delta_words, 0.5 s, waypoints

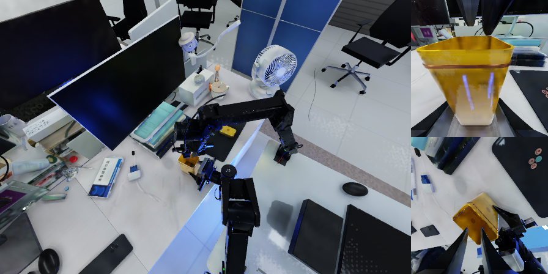R -67 595 268, -30 95 -6, 90 30 30, 23. L -59 696 255, -89 15 44, 44 0 90, 58. Camera 735, 0 85 52, 100 0 0

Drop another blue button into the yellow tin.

R right 18 up 1 away 40 tipaway 1 ccw 6 tipright 3 open 1 L right 1 down 6 tipnear 2 cw 1 close 40
